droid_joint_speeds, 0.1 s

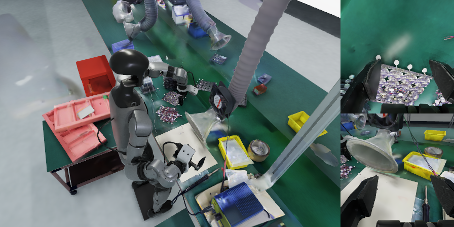R joints 15 -17 -71 -39 24 48 80, 171 -279 162, 89 39 -25, 39 -92 -3, 80. L joints -93 38 -91 39 -63 69 -31, 344 145 14, 6 -5 -100, -67 -74 0, 73. Camera -109 -632 892, 28 60 -74, 90 -43 0

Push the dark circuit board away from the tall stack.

[0.00, 0.00, 0.00, 0.00, 0.00, 0.00, 0.00, 0.00, 0.02, 0.07, 0.03, -0.12, -0.04, 0.02, 0.09, 0.07]
